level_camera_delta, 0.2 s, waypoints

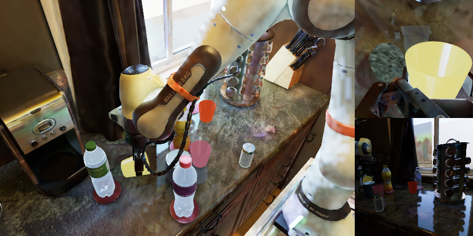R -130 658 504, -7 99 -12, 18 -10 -98, 71. Camera 749, 0 66 75, 100 0 0

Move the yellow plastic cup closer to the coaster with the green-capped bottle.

R513471459529457483460
